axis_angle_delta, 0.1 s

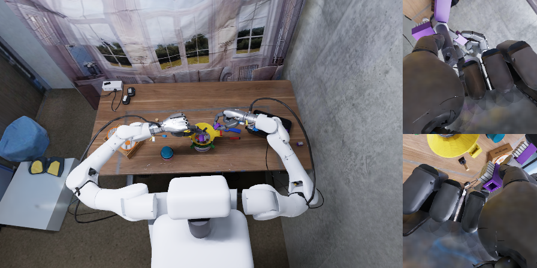R 424 -105 334, -27 63 -73, -95 -30 9, 18, tips -47 -153 229, -47 -180 231, -17 -148 130, 6 -146 128, 25 -145 122. L 397 10 347, 33 -60 -73, 31 -66 68, 16, tips -75 153 217, -77 178 218, -37 148 124, -17 150 123, 3 155 118. Camera -130 -5 1335, 46 -2 -89, -5 -100 -1

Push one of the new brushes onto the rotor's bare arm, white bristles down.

right position: 0.6 1.4 2.2; rotation: 0.76 -0.01 0.64 3.8; gripper: 0.0; index: 0.0 0.0 0.0; ring: 0.0 0.0 0.0
left position: 0.0 0.0 0.0; rotation: 0.93 -0.35 -0.06 0.1; gripper: 0.0; thumb: 0.0 0.0 0.0; index: 0.0 0.0 0.0; middle: 0.0 0.0 0.0; ring: 0.0 0.0 0.0
